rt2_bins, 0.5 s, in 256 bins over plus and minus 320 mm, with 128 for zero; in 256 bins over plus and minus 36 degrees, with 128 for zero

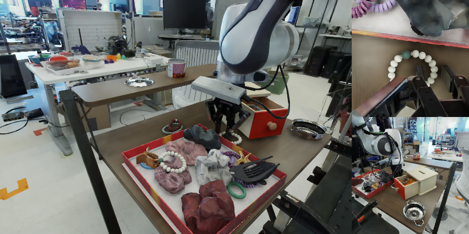R 607 -20 13, 0 0 -100, 98 18 0, 32. Camera 278 428 336, 69 -55 -46, -61 -79 4

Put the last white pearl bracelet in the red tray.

0 129 128 128 128 128 128 255
